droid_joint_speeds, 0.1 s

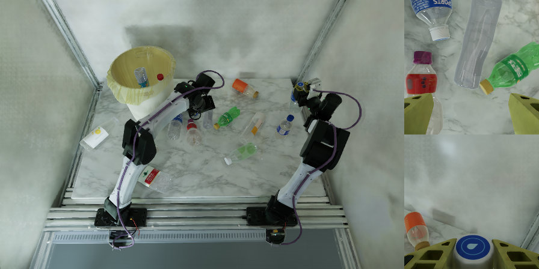R joints -28 114 67 46 -47 -11, 517 -466 226, 96 28 -2, 28 -94 19, 29. L joints -37 132 129 -61 -8 -52, 443 -25 159, 42 -18 -89, 20 -94 28, 64. Camera -168 -10 963, 51 -2 -86, -1 -100 1

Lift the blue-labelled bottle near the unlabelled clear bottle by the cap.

[-0.02, 0.35, 0.19, 0.26, 0.23, 0.35, 1.00, 0.11, 0.13, 0.10, -0.09, 0.08, -0.06, 0.30]
